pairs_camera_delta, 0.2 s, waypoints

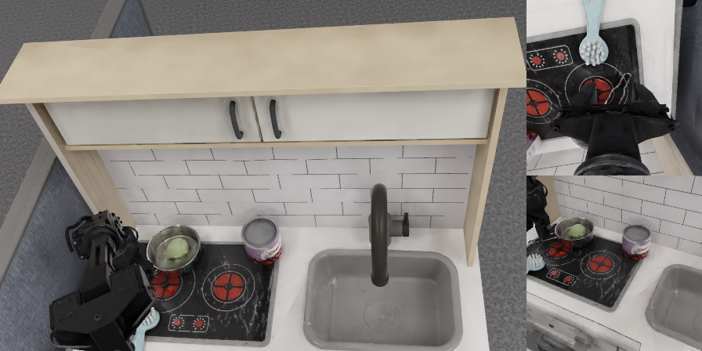R -215 168 1008, 13 61 78, -95 -15 27, 42. Camera 902, -16 -64 -75

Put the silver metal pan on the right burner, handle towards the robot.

position x=+5 y=-7 z=+16 rotation rx=+1.1 ry=+11.1 rz=+13.0 grip=-1
